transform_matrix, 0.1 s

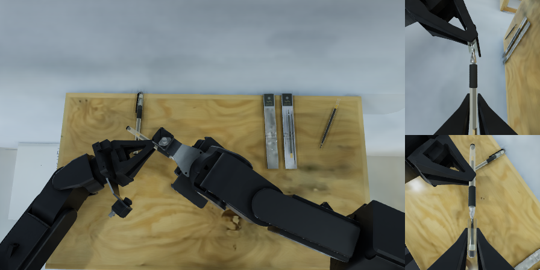R 415 -34 145, 25 40 -88, 83 -55 -1, 11. L 454 41 115, 44 -89 13, -15 -21 -97, 10. Camera 312 -73 826, 23 2 -97, 3 -100 -1
right matrix: 0.490 0.834 0.255 0.415 0.732 -0.552 0.400 -0.034 0.474 -0.009 -0.880 0.145; gripper: 0.011
left matrix: -0.886 -0.149 0.440 0.454 -0.405 -0.214 -0.889 0.041 0.226 -0.965 0.129 0.115; gripper: 0.010

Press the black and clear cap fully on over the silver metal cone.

right matrix: 0.490 0.834 0.255 0.415 0.731 -0.552 0.400 -0.034 0.475 -0.010 -0.880 0.145; gripper: 0.000
left gripper: 0.000
